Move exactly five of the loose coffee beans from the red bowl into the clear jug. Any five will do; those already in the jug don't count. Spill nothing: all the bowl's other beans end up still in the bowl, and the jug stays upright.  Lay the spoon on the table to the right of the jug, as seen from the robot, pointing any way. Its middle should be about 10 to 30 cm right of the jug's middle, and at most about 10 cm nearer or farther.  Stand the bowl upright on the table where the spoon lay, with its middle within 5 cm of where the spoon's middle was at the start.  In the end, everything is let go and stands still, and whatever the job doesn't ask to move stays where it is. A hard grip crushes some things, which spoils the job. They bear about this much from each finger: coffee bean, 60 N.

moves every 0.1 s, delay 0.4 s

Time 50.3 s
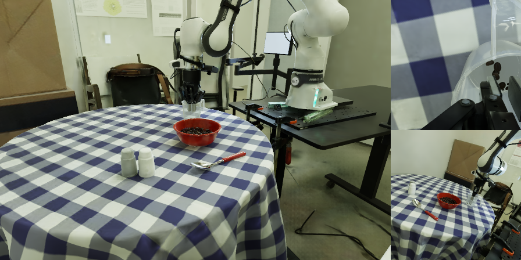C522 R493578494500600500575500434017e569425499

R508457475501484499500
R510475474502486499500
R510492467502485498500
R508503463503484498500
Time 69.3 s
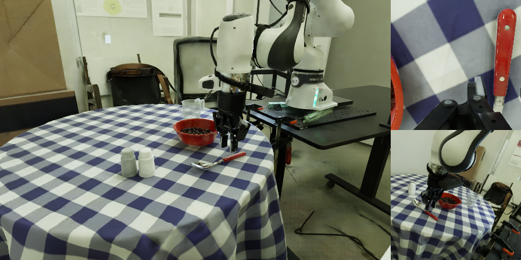C522 R520582409500600503555502417037e579433466

R500508494497501500500
R500508494497501500500
R500508494497501500500
R501506494497501500500
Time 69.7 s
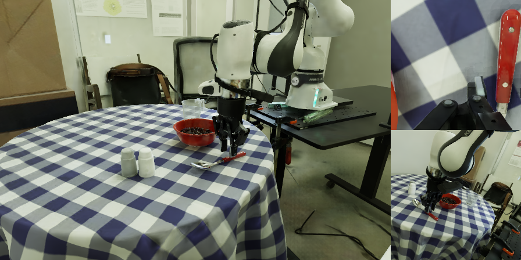C522 R520585409500600503555502417037e578435464

R501504494497501500500
R501502494496501500500
R501501494496501500500
R501501494496501500500
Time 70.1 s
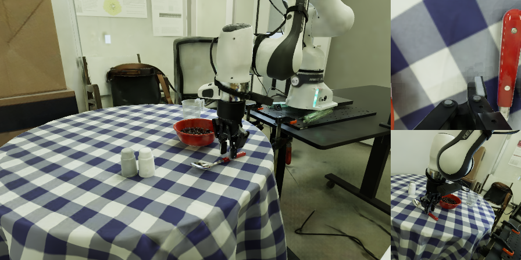C522 R520587409500600503555503417037e577436463

R502501495497501500500
R502501496
R501501499
R501501500499500500463
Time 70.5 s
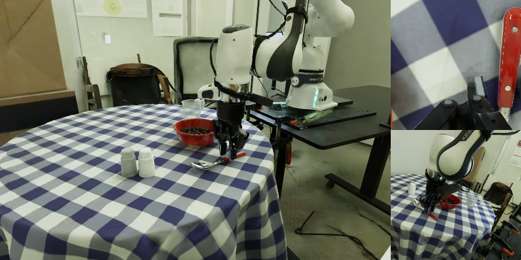C522 R520587409500600503555502417037e577437463

R500500502499500500463
R500500502499500500466
R501500502500500499476
R501500502500499499486
